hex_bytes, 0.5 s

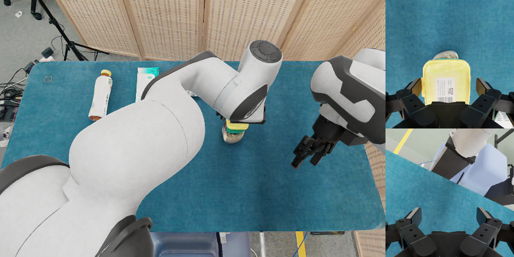R 327 669 150, -27 76 -59, -85 -48 -22, 85. L 148 713 315, -1 100 -2, -100 -1 3, 85. Camera 876, 0 93 36, 100 0 0

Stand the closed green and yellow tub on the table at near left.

8008008008008008000048028028ED800800800005
